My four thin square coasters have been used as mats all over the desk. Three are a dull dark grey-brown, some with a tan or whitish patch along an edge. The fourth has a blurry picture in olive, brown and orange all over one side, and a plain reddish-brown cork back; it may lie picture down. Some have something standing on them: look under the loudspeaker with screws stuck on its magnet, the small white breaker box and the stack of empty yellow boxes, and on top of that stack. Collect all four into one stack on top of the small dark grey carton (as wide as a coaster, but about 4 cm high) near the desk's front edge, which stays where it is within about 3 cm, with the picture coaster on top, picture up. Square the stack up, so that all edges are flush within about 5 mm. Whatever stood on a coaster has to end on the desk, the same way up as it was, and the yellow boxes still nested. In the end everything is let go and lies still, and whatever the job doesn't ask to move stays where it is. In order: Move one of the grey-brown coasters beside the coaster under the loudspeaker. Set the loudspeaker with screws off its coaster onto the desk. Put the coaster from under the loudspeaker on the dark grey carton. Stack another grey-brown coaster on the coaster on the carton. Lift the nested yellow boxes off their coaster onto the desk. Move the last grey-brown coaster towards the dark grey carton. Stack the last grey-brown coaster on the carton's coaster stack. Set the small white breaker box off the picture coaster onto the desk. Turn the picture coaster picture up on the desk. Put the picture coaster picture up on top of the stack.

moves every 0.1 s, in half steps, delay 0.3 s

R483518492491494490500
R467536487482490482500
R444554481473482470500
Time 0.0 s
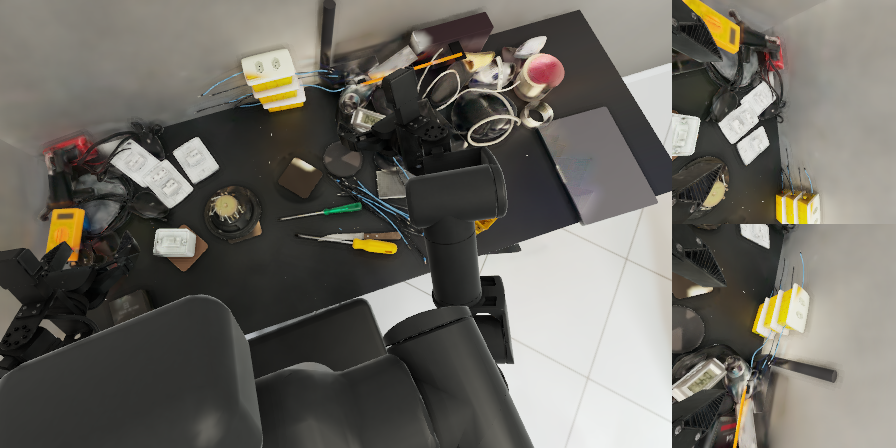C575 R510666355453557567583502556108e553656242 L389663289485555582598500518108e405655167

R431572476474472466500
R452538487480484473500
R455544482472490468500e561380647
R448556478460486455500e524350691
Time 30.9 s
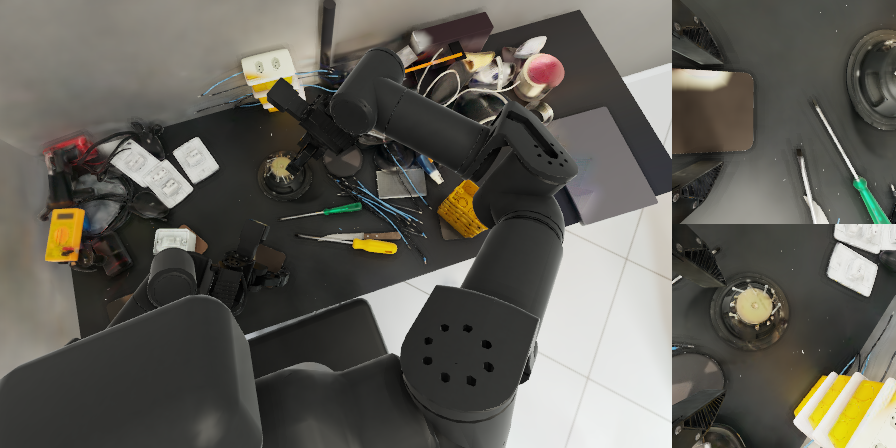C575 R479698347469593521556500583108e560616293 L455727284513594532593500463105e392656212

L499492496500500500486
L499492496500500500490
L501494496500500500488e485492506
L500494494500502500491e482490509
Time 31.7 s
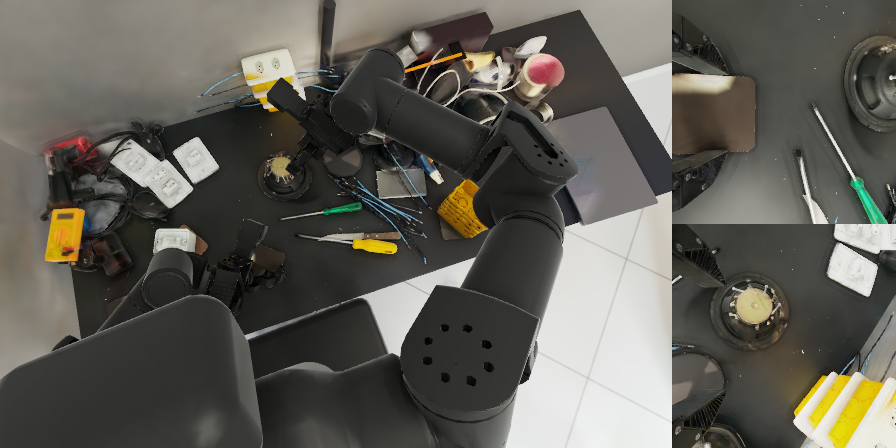C575 R479698347469593521556500583108e560616293 L454724283512594532593500464086e390655213

L502498499500502500493
hold
hold
hold
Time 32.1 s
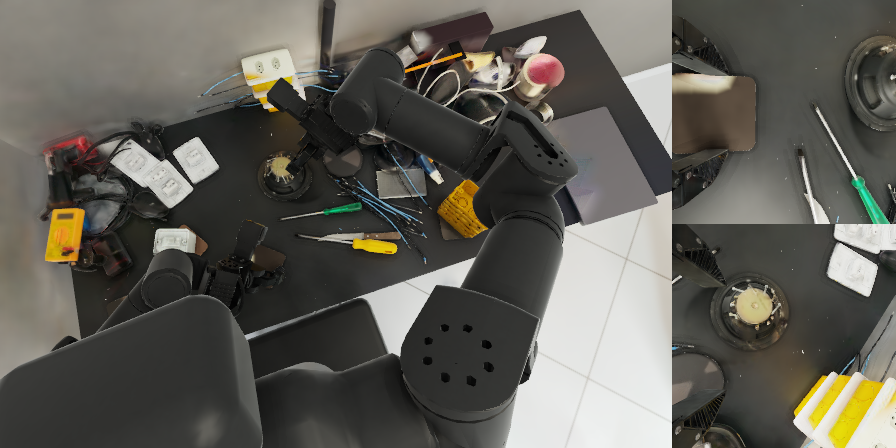C575 R479698347469593521556500583108e560616293 L454724283512594532593501463085e390655212

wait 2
L502476499501500498490
L500450500505500496490
L495422506513498496504
L497406503519498493500
L501422502517500493490
L497444503512498497490e476488495
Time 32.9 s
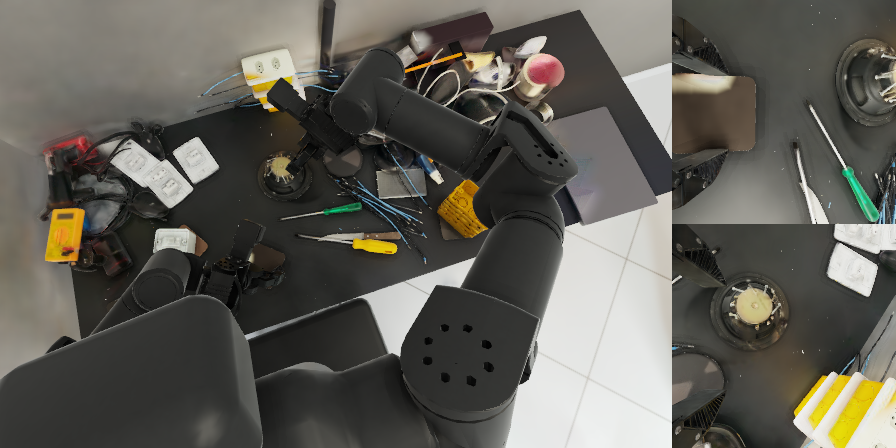C575 R479698347469593521556500583108e560616293 L454717282514593535593500463085e389654212

L499472502506498498504e482490503
L497492503
L498500501500500500490
hold
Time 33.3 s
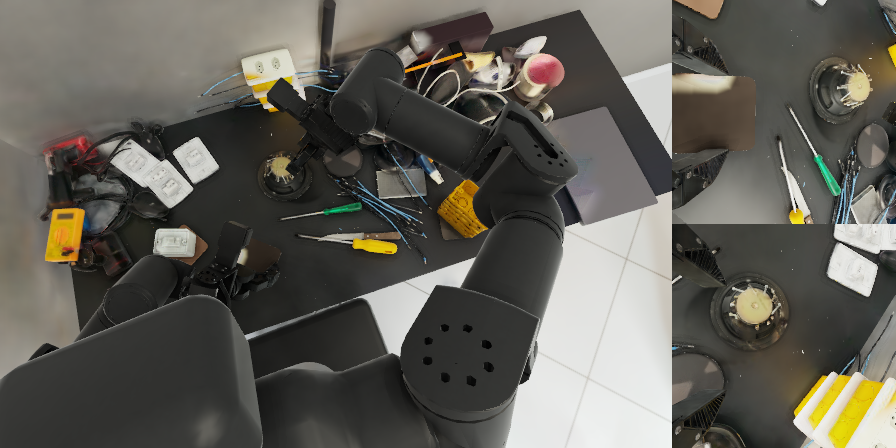C575 R479698347469593521556500583108e560616293 L454703283517589543593500463085e384653209

L499500502500500500504
L499498502e499500498
L495496504499496496490e504504491
L487494504500490492490e506508477
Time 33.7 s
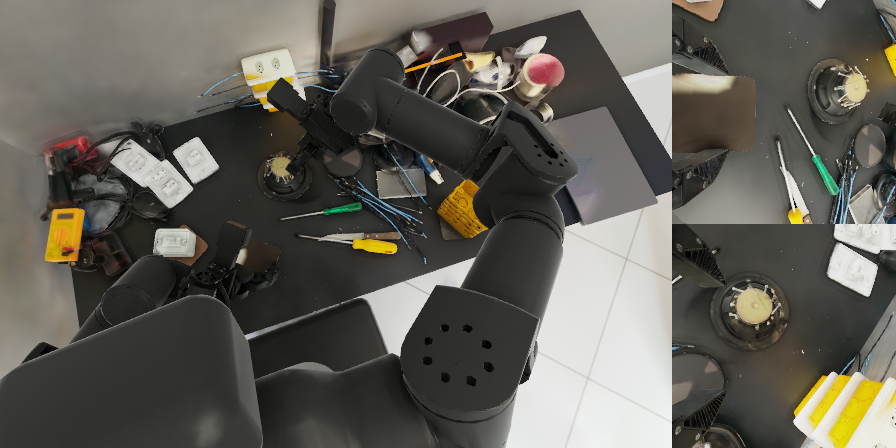C575 R479698347469593521556500583108e560616293 L454702283517588544593500463085e384652209

L480492504499486490504e509510466
L471492502497482490500e513512459
L459494503497478488490e517512449
L448496498498474486490e518510439
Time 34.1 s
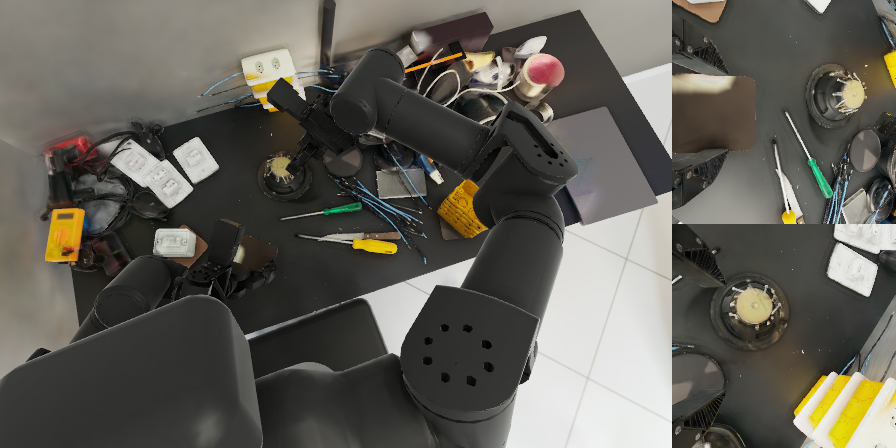C575 R479698347469593521556500583108e560616293 L453702284518588544594497467085e384653206

L431502491497470488504e517508429
L415508481493470491500e520504426
L404512469494468493490e521500421
L392516458493466496490e521494415
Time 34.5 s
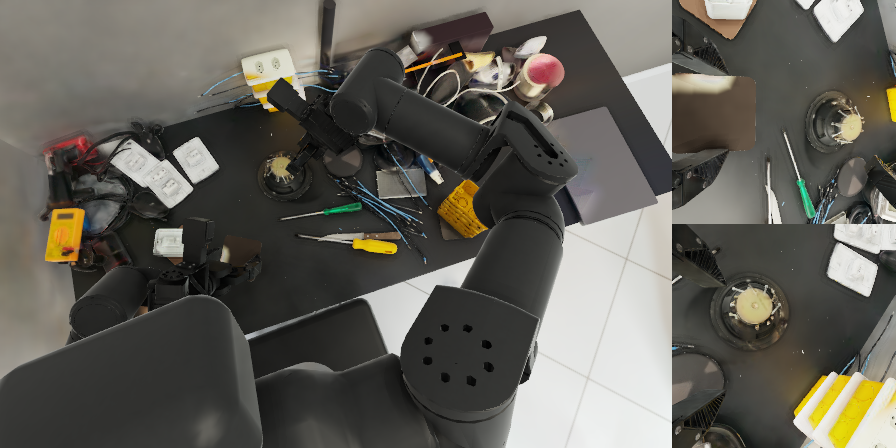C575 R479698347469593521556500583108e560616293 L443700284518587546598488483085e387655195

L385522441492466500504e521488415
L381522432490468503500e521482415
L381522418489470505490e519478420
L385518412488472508490e517474422
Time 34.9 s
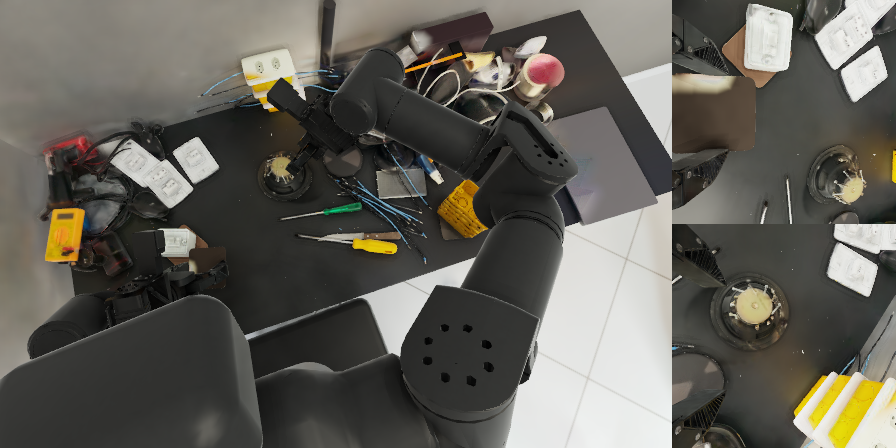C575 R479698347469593521556500583108e560616293 L423703277511588546599484506085e391655179

L392516408486474510504e517470429
L404510411488478510500e515470437
L418506417490482509490e515470444
L431502428490486509490e512474455
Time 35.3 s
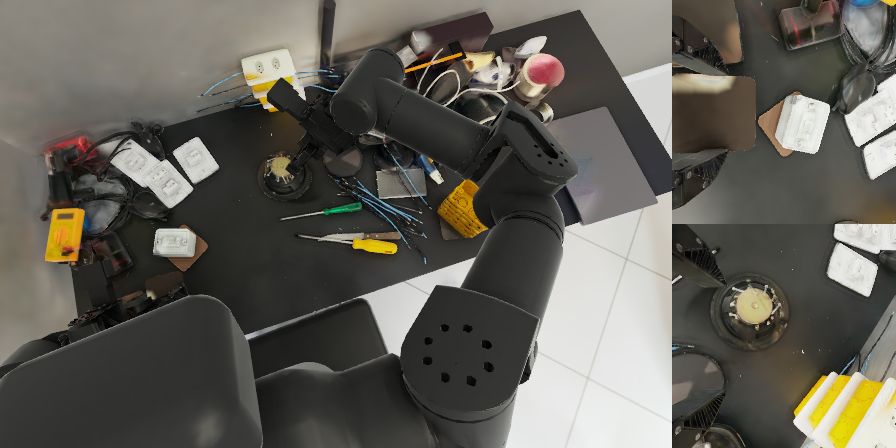C575 R479698347469593521556500583108e560616293 L400707262498592540596490527085e395650164

L451500445492490509504e508480469
L470500467495494506500e507488479
L490500486498498501490e504494491
L499500496
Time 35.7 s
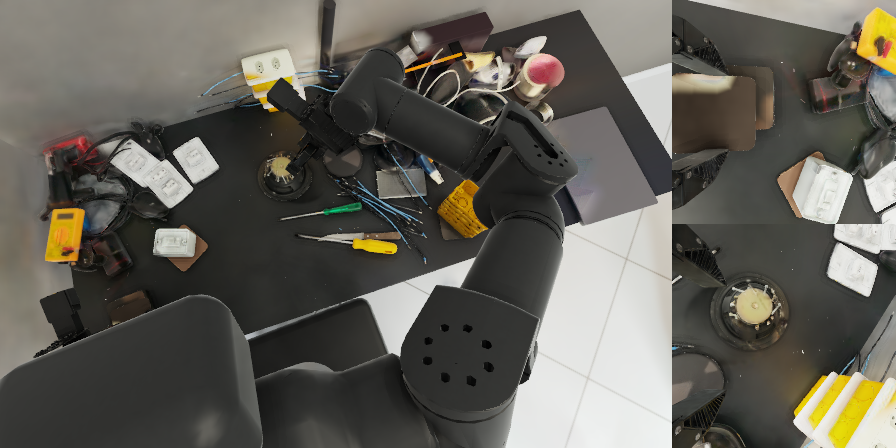C575 R479698347469593521556500583108e560616293 L384708247488594533592498539085e397645154

L501500498500500500504
hold
L499500498500500500490
hold
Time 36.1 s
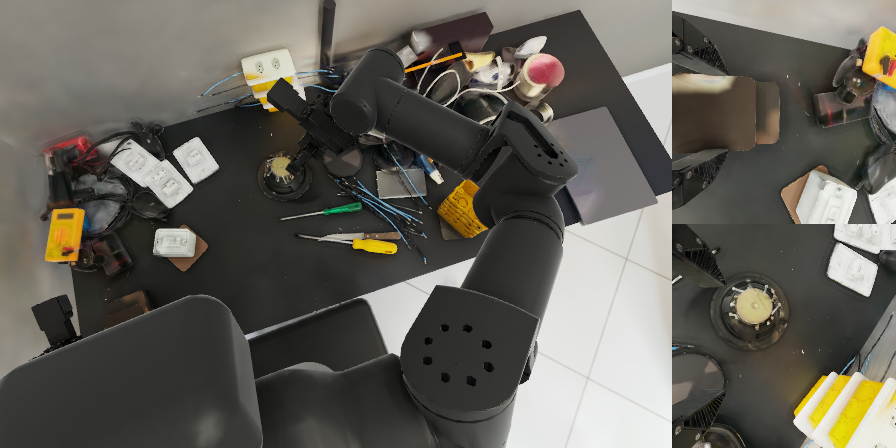C575 R479698347469593521556500583108e560616293 L382708244486594531591500540085e397644152

L500500500500500500504
hold
L500500500500500500490
L492510517
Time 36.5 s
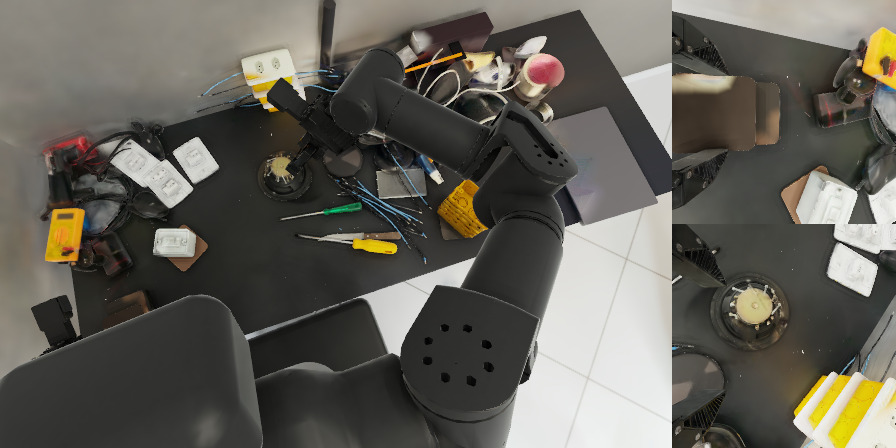C575 R479698347469593521556500583108e560616293 L382708244486594531591500540085e397644152

L485520534500498500504
L484524540e451498526
L486524537500500500490e443488520
L493524519
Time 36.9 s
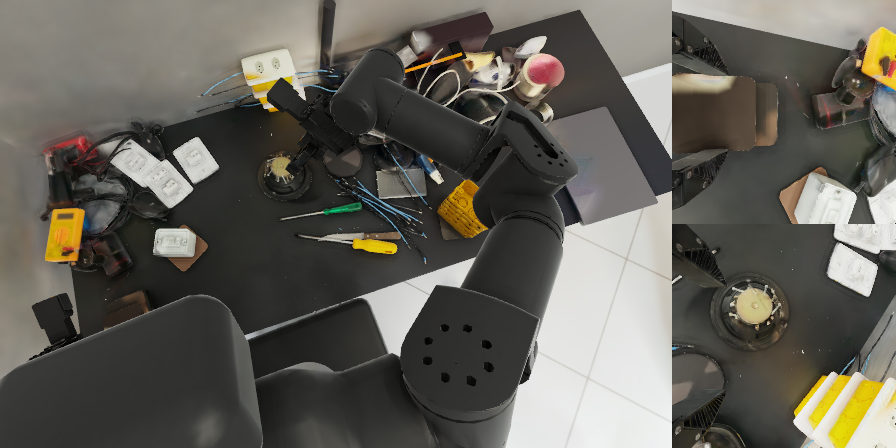C575 R479698347469593521556500583108e560616293 L380709246486594531591500541085e396644153

L499520511500500500504
L501510504
L502504501499500498490e485492498
Le485490498
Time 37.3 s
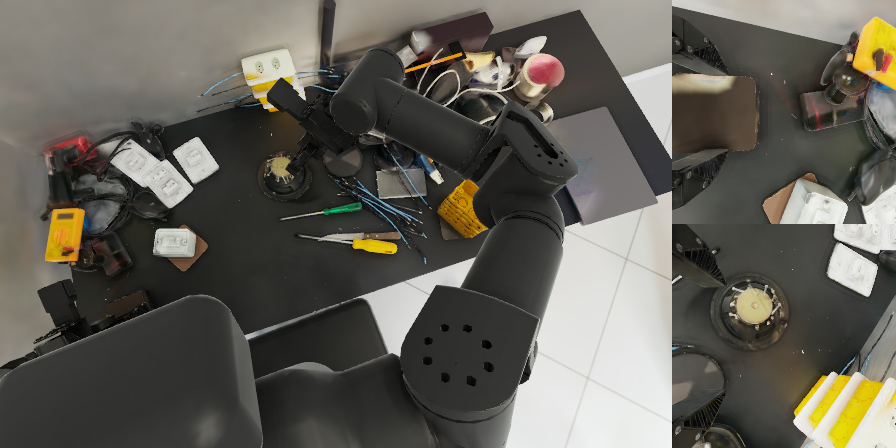C575 R479698347469593521556500583108e560616293 L378714251485594531591501541085e389644157

L498502499500500500504
hold
L500502500500500500490
hold
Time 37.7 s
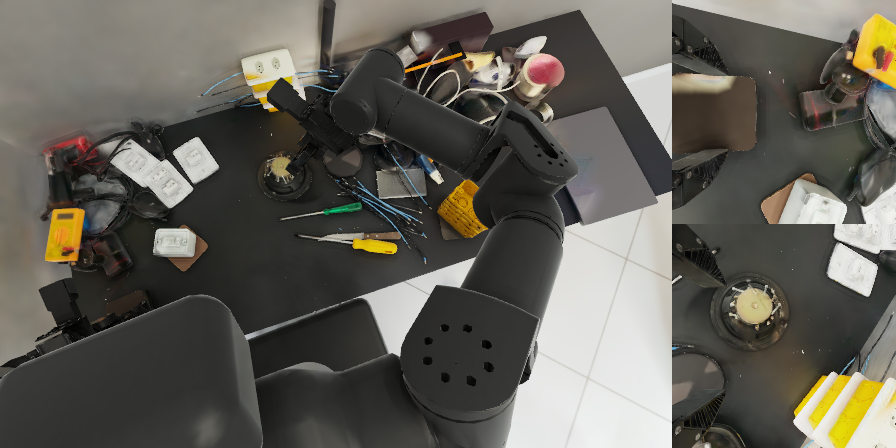C575 R479698347469593521556500583108e560616293 L378714252486594531591500541085e387643158

L500500500500500500504
L500500500500500500520
L500500500500500500520
L500500500500500500516
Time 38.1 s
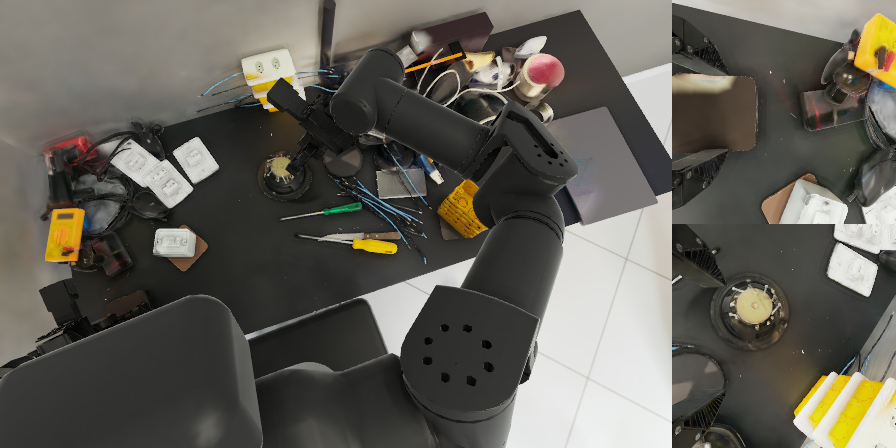C575 R479698347469593521556500583108e560616293 L378714252486594531591500541085e387643157

L500500500500500500507
hold
hold
hold
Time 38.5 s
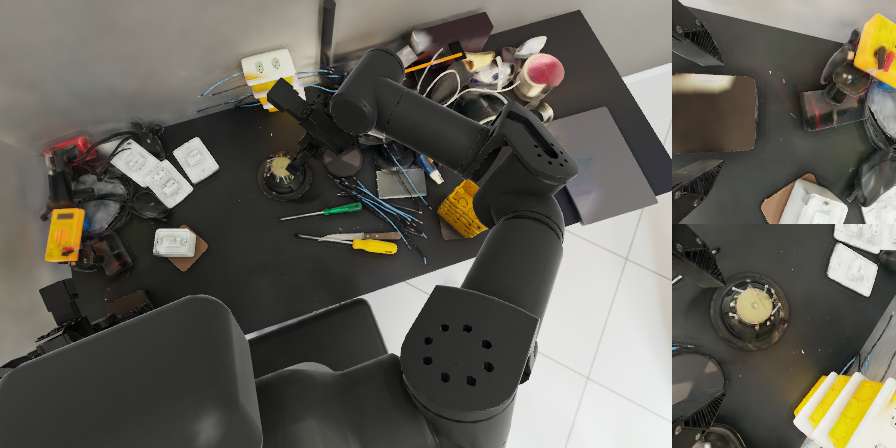C575 R479698347469593521556500583108e560616293 L378714252486594531591500541104e388643157

hold
R508476498 L505478503510500505500
R515450494 L510456505521500508500
R558446485503502503500 L533438520531506512500
R595456468506504505500 L549432534535510515500
R626484453505506503500 L552450535527514509500
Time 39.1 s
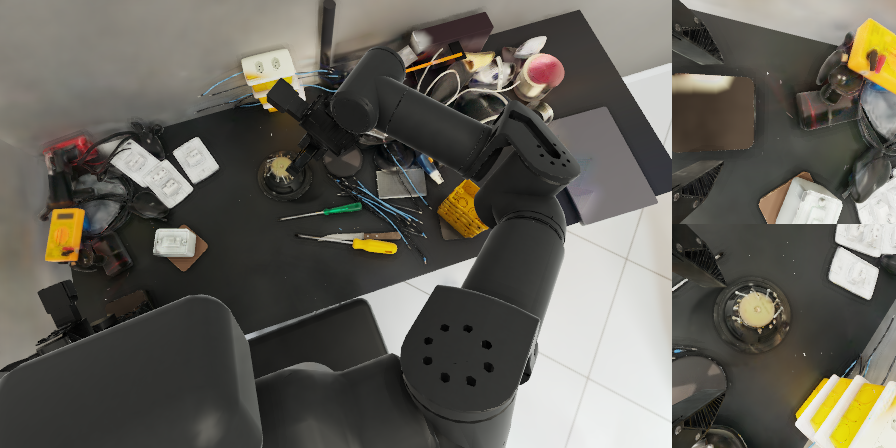C575 R480696345469593520555501583108e563615291 L378712253484592536591500541105e389641154

R624498448506506505500 L539470528518516505500
R631506443503506503500 L517486516509510504500
R633506441502506501500 L511496501
R633508441502506499500
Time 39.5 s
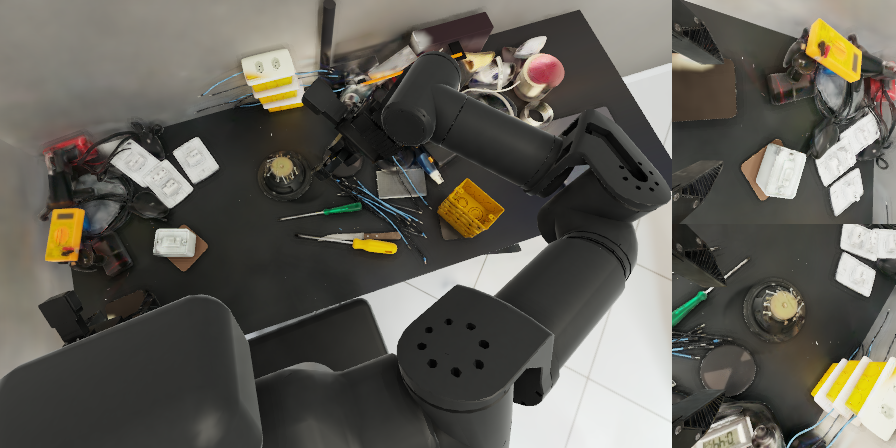C575 R497688339465590524558500582108e580604281 L385700260479580556594500534105e394636145

R632508439501506502500
R634508438501506502500
R638508437502506499500
R634508437501506502500e492412452
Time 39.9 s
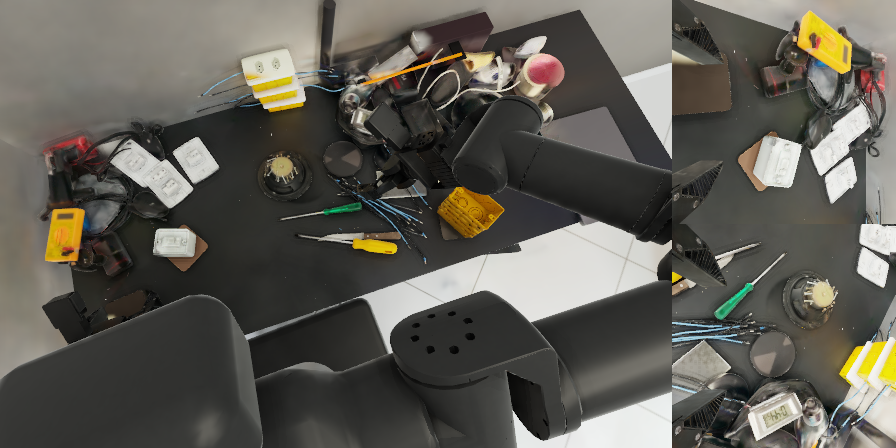C575 R522687330462588529560500580108e594583262 L387699260481579558595500532105e393634144

R632508439501508504500e489432463
R639510439501508502500
R634508438501508502500 Le488498503
R633508443502508501500 Le488496503
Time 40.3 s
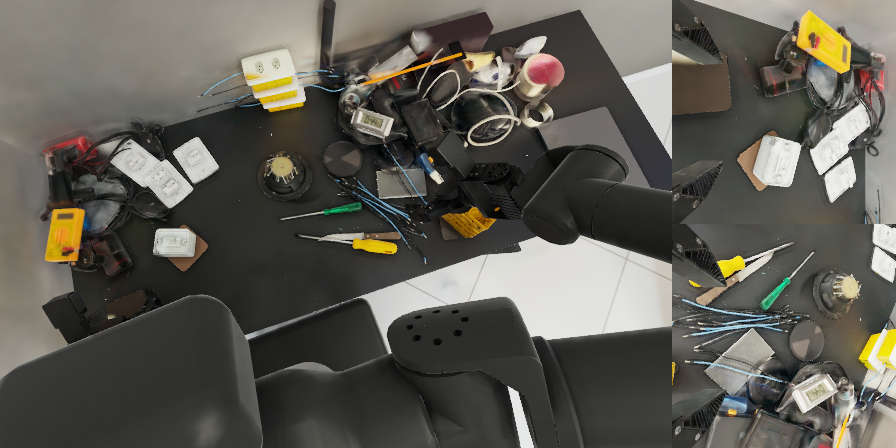C575 R546687319459585533563500578108e596564250 L387699261481579559595500532105e393634144

R631512441503508503500
R619530449503508503500
R601550454501506502500
R563570467
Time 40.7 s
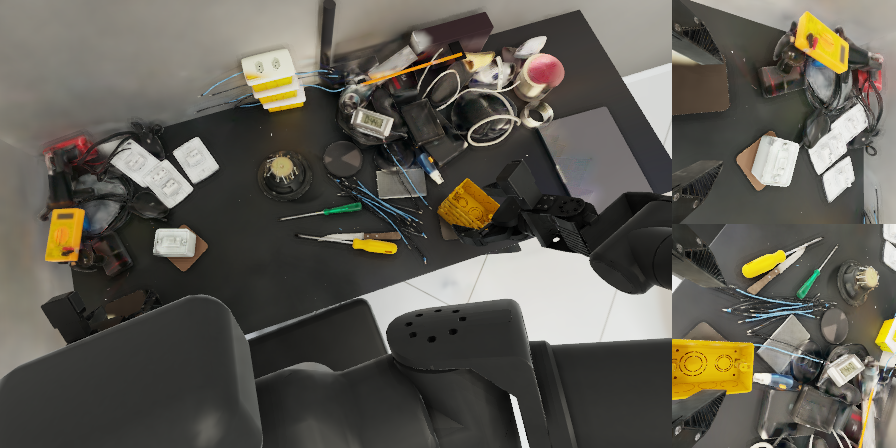C575 R572688308458583537566500575108e595560245 L387699261481578559595500531105e392633144

R540582480
R515574494
R505560496
R500530500
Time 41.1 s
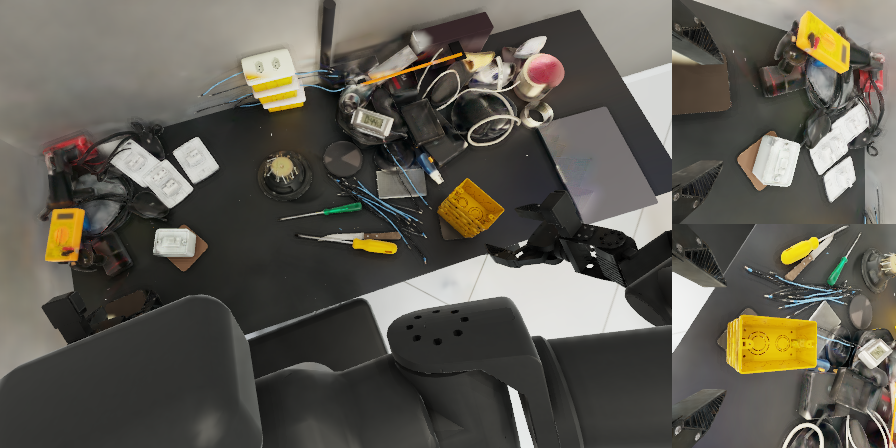C575 R589698300458582539568500573108e598569246 L387699261481579559595500531105e392633144

R500510500
R505500503
hold
hold
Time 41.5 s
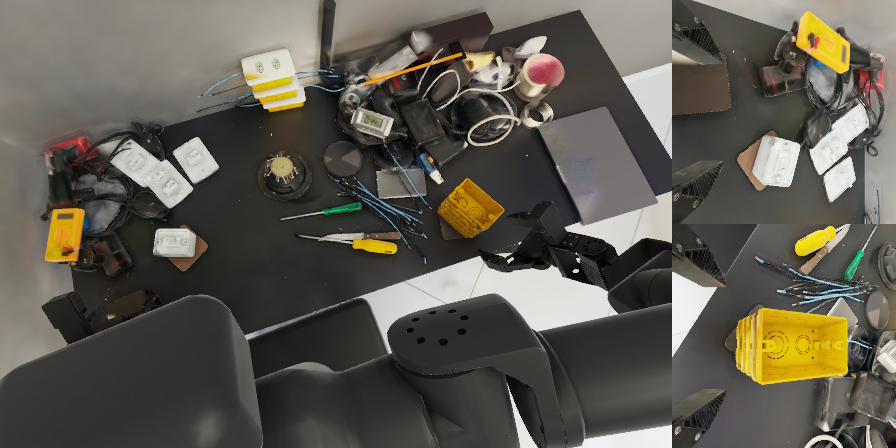C575 R590708299458582538568501573108e599579250 L387699261481579559595500531105e391633144

hold
R485510515502502499500
R472522527502506499500
R461526532501504502493
R463526531501500502493
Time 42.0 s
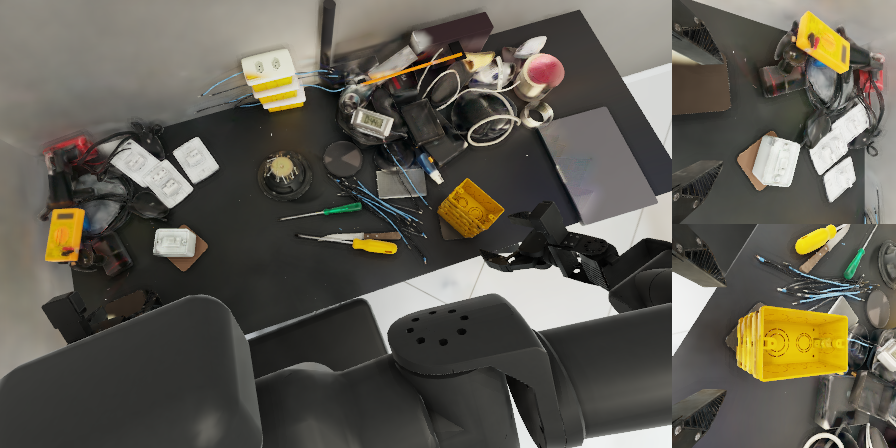C575 R590709300458582539569500573108e599580251 L387699261481579559595500532105e391633144

R469524530500500500489
R473524529500500500492
R482512518501498502460
R494504508500500500460
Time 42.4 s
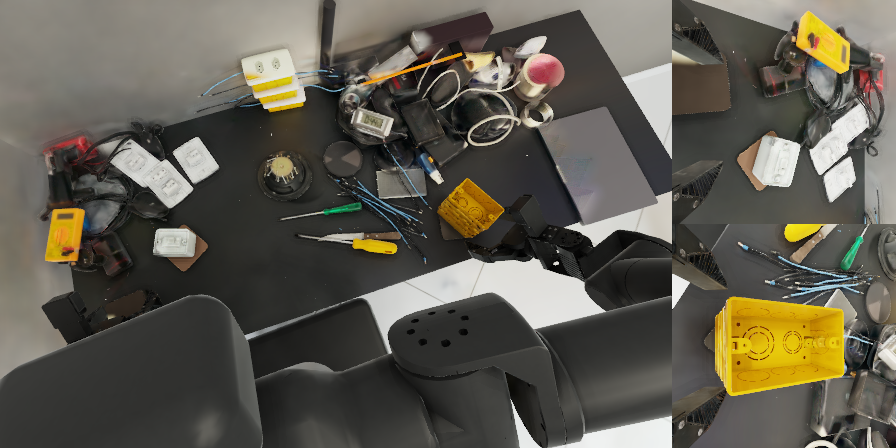C575 R584714305459582540570500571103e598583253 L387699261481579559595500532105e391633144

R502500501500500500463
R501498502502500499481
R501498502500500500487
R498498501500500500487
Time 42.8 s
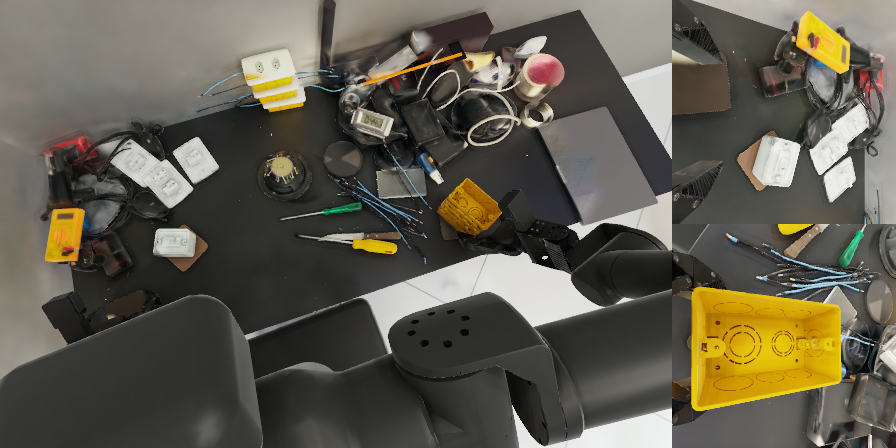C575 R581717308459582540570501572070e598586254 L387699261481579559595500532105e391633144

R501498502500500500487
hold
hold
hold
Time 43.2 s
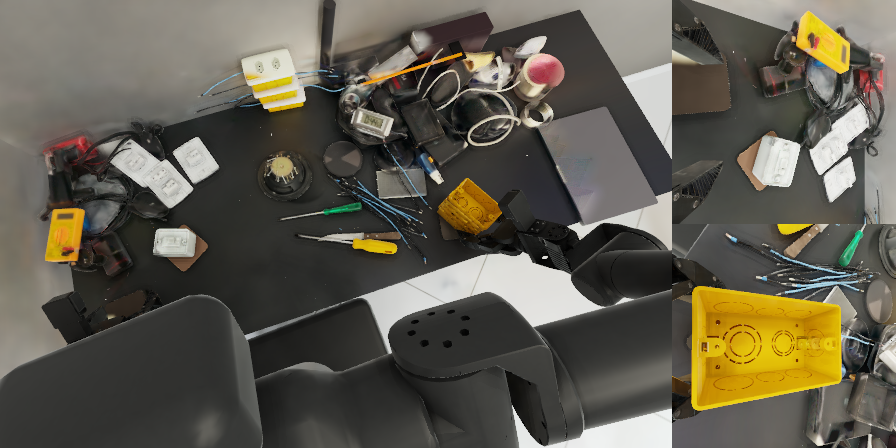C575 R581717308459582540570501571067e598585254 L387699261481579559595500532105e391633144

hold
R505478503
R510458505
R530460516
R545476525
R556490530
R559496531
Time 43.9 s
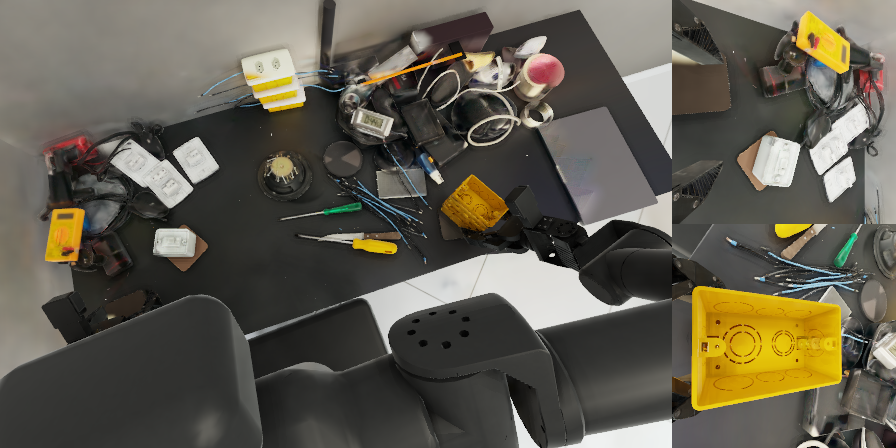C575 R583712309459582539570501572067e598582253 L387699261481579559595500532105e391633144

R558502527
R560504527
R560504527
R558502527
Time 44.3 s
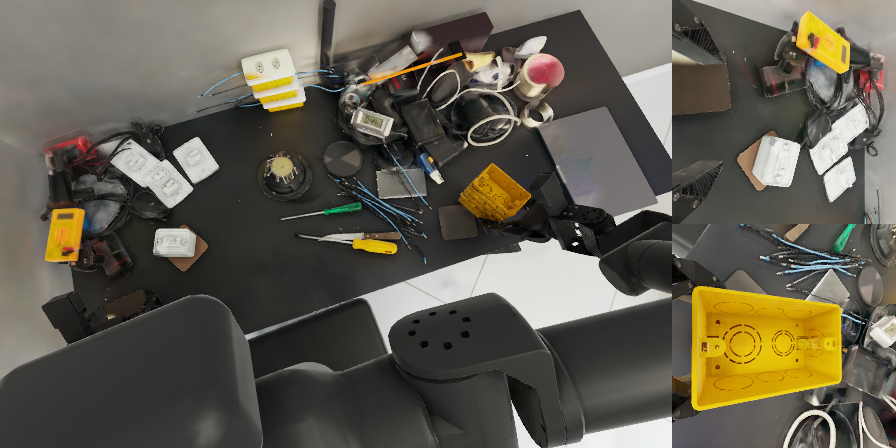C575 R594709314459582540570501571067e598584253 L387699261481579559595500532105e391633144

R557506525
R557512523
R539532512
R521546502
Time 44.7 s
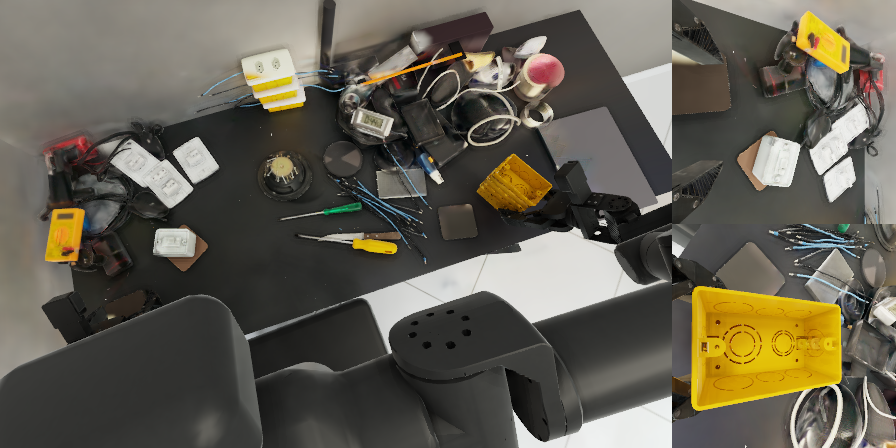C575 R606709321458582540570501571067e597591257 L387699261481579559595500532105e391633144

R505544494
R502532493
R501516496
R500508494
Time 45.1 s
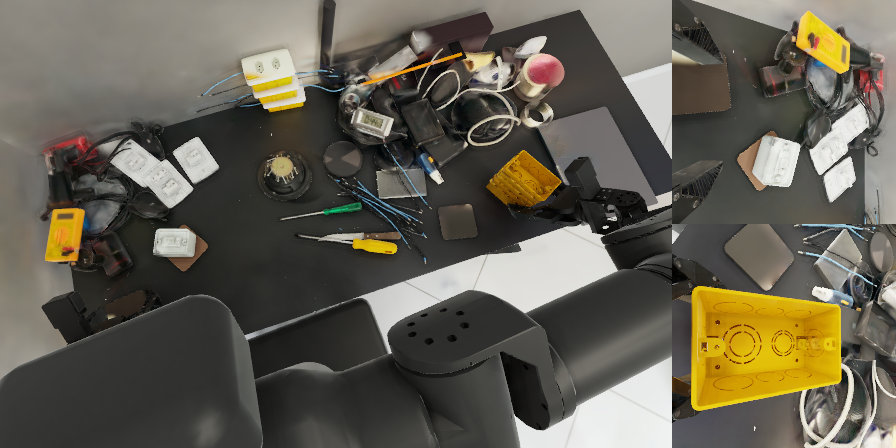C575 R613714324459581541570500571067e594603260 L387699261481579559595500532105e391633144

R499502496
hold
hold
hold
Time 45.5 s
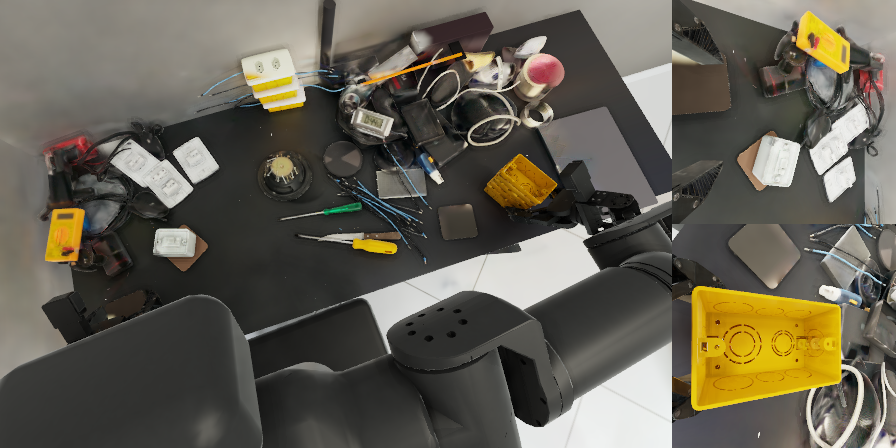C575 R613717324459582540570500571067e593607261 L387699261481579559595500532105e391633144

hold
R502502499502500499522
R500500500500500500522
R499504496498500501519
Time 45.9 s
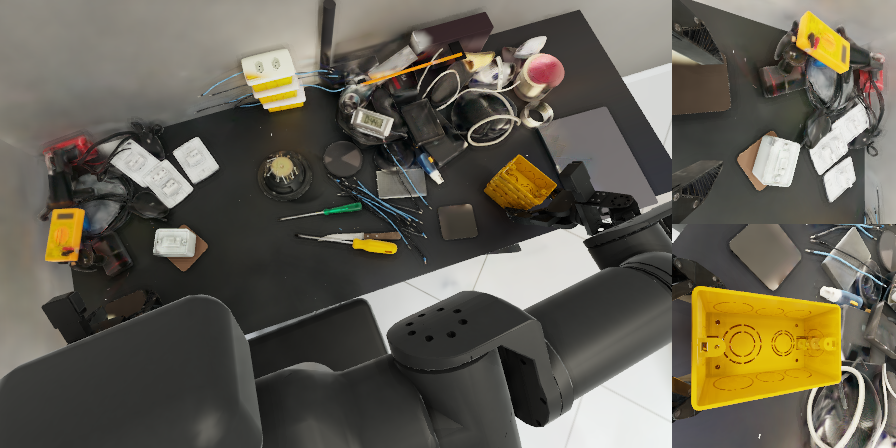C575 R613717323459582540570501572067e593606261 L387699261481579559595500532105e391633144

R498500501500500500508
R499500498
hold
hold
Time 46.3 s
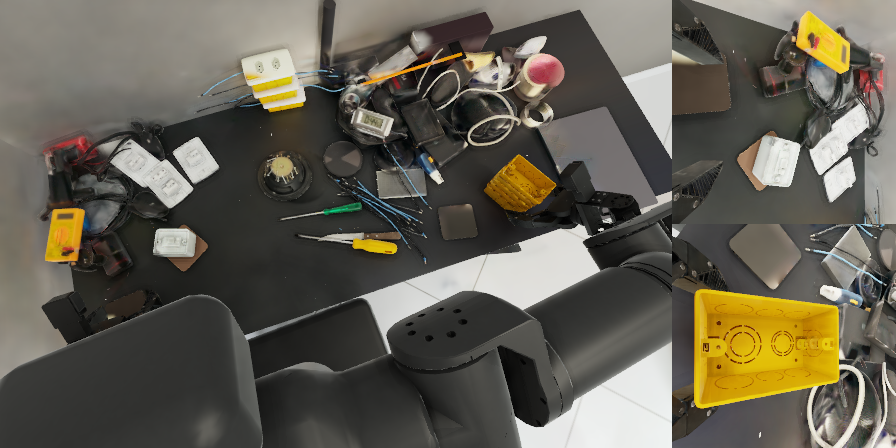C575 R613717323459582540570500571087e593607261 L387699261481579559595500532105e391633144

hold
R516486485
R531470470
R544454456
R544444452
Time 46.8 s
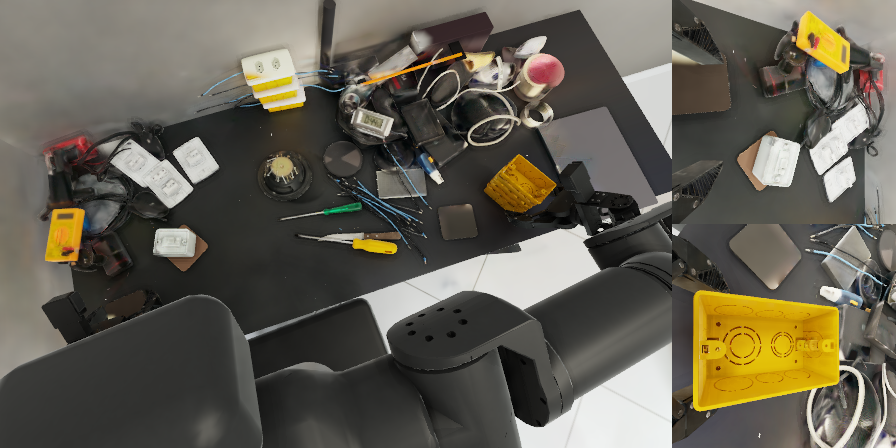C575 R614716323459582540570500572088e593606260 L387699261481579559595500532105e391633144

R518416470
R489394484
R459408510502484491500
R440446509498466478500
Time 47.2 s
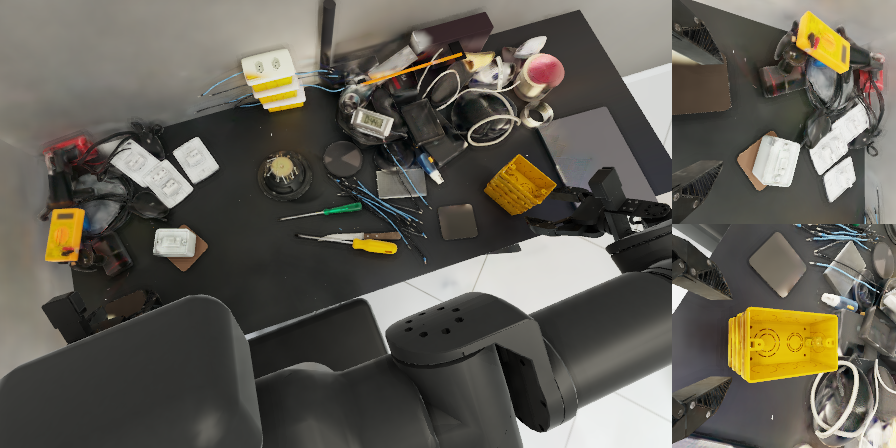C575 R620706315459582539569501572088e596598257 L387699261481579559595500532105e391633144

R421474508494458473508
R419480507491454469508
R409488503491450469511
R403492503491450469507
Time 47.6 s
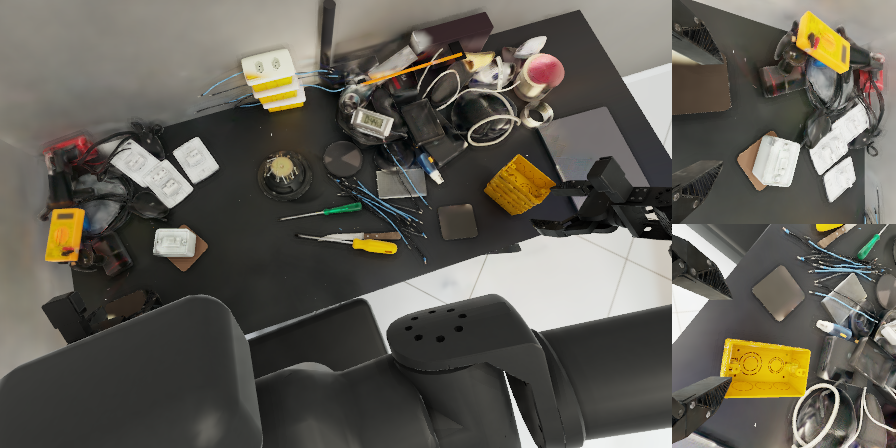C575 R613694312464589529557496582089e598575252 L387699261481579559595500532105e391633144

R408500499489450470508e478454525
R416506499489448468506e480470531
R432518495489452468508
R434524496490454472506
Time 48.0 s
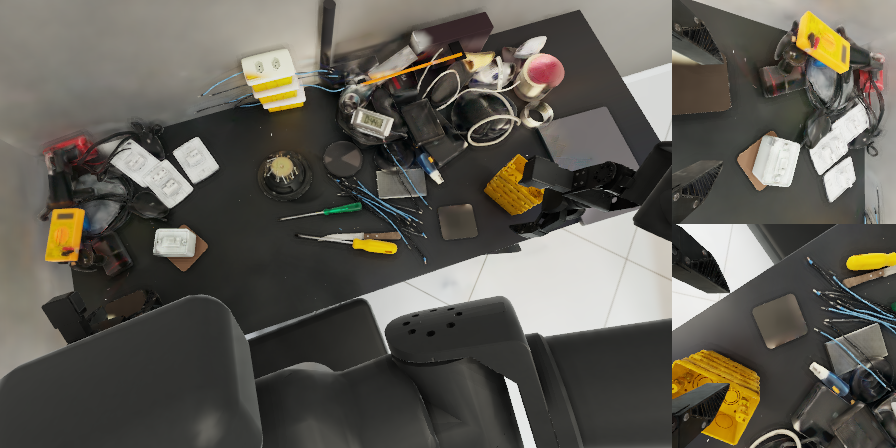C575 R597692312480597511523494597099e595563252 L387699261481579559595500532105e391633144

R439548497494474485500
R441570496498492499500
R462584492
R478588496
